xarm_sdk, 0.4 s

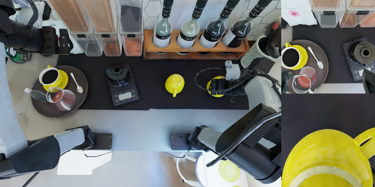R 237 -360 62, 33 0 -94, 0 -100 0, 84. L 281 273 312, 49 1 -87, 0 -100 -1, 98. Camera -10 -4 693, 33 1 -95, 1 -100 -1
right.set_servo_cartesian([237.5, -360.2, 62.3, -179.8, -19.4, -0.3])
right.set_gripper_position(728)
left.set_servo_cartesian([281.3, 272.9, 312.0, -179.5, -29.0, -0.3])
left.set_gripper_position(850)

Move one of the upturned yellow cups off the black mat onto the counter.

right.set_servo_cartesian([240.0, -359.3, 75.1, -179.7, -20.7, 0.2])
right.set_gripper_position(582)
